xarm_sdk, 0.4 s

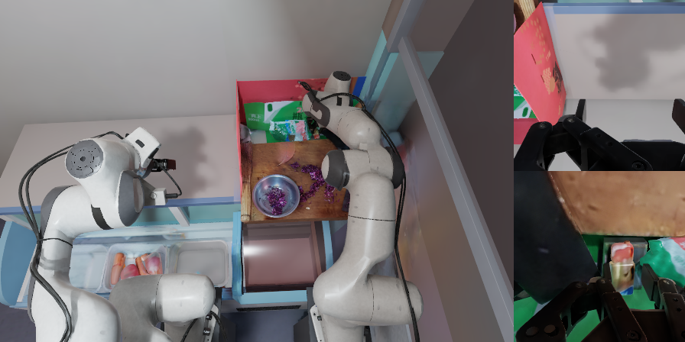R 775 -255 16, 2 13 -99, -12 99 12, 37. L 345 314 405, 48 0 -88, -3 100 -2, 87. Camera -102 -1 1136, 51 2 -86, 0 -100 -2
right.set_servo_cartesian([774.5, -254.7, 16.4, 172.9, 1.7, -173.5])
right.set_gripper_position(357)
left.set_servo_cartesian([344.6, 313.7, 405.1, -178.9, 28.8, -177.5])
left.set_gripper_position(844)

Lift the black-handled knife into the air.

right.set_servo_cartesian([764.5, -258.7, 54.4, 173.2, 0.8, -173.9])
right.set_gripper_position(361)
left.set_gripper_position(845)
